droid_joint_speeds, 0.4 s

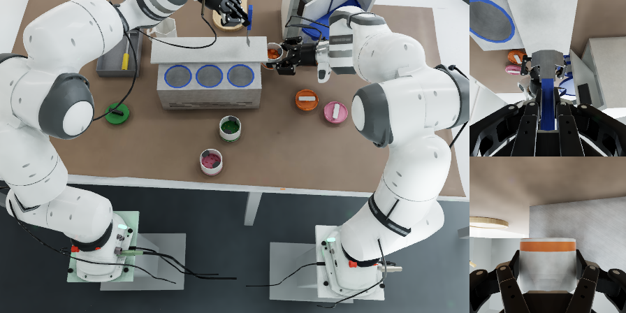R joints 23 20 -15 -121 94 118 44, 589 -116 87, 20 89 -41, -98 22 0, 71. L joints -14 14 -19 -98 -43 127 -95, 582 -24 261, 2 -71 -71, 100 1 2, 18. Camera -187 -27 1094, 37 1 -93, 6 -100 1

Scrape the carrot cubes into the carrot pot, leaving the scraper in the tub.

[-0.08, -0.22, -0.03, -0.30, -0.17, -0.10, -0.10, 0.66, 0.20, -0.29, 0.11, -0.24, 0.36, -0.09, 0.83, 1.00]
